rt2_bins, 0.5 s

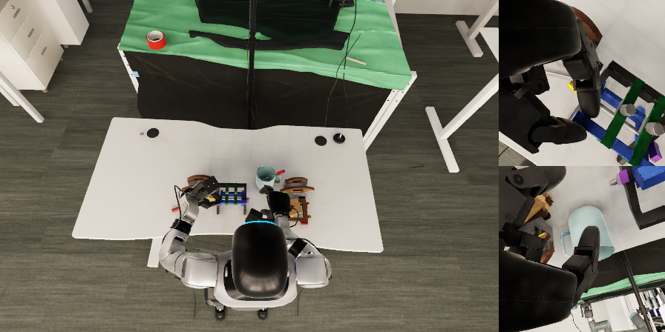R 305 -43 87, 36 38 -85, 90 7 42, 55, tips 0 49 133, -2 116 128, -44 44 62. L 300 130 97, -24 -65 -72, -95 0 32, 12, tips 18 -71 128, 17 -87 130, -33 -36 59. Camera -133 37 1129, 50 -3 -87, -1 -100 2

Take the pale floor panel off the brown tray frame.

0 121 84 127 82 170 130 62 127 121 128 127 133 128 128 128 128 128 128 128 128 128 128 255 128 128 128 128 128 128 128 128 128
